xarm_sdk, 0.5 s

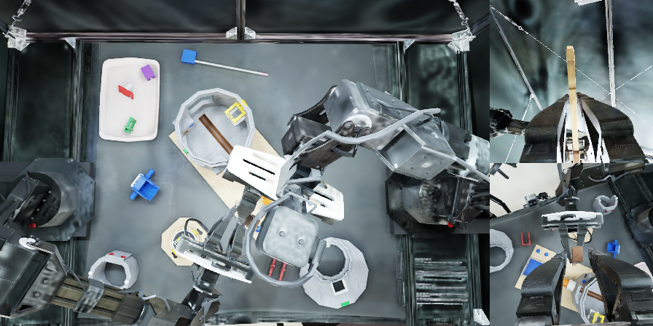R -30 -15 387, -55 39 -74, 40 90 17, 25. L -25 8 253, 91 -40 6, 39 90 17, 7. Camera 7 6 846, 10 -2 -99, 0 -100 2
right.set_servo_cartesian([-29.8, -14.5, 387.1, 166.7, -40.6, 164.9])
right.set_gripper_position(341)
left.set_servo_cartesian([-24.9, 7.6, 252.8, 71.4, 79.4, 47.8])
left.set_gripper_position(99)

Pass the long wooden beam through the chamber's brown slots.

right.set_servo_cartesian([-31.9, -14.7, 384.6, 166.9, -40.4, 165.1])
right.set_gripper_position(289)
left.set_servo_cartesian([-24.9, 7.7, 252.6, 71.5, 79.4, 47.9])
left.set_gripper_position(0)
